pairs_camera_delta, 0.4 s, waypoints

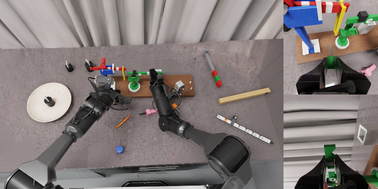R 46 -90 836, -25 -87 42, -6 45 89, 15. L -105 -2 822, 17 -21 96, 98 14 -15, 15. Camera 852, 0 -45 -89

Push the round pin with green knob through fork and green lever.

R: position x=+0 y=-4 z=+3 rotation rx=+0.1 ry=+0.5 rz=-0.1 grip=-15 | L: position x=+0 y=+1 z=+0 rotation rx=+0.0 ry=+0.5 rz=-0.1 grip=-15
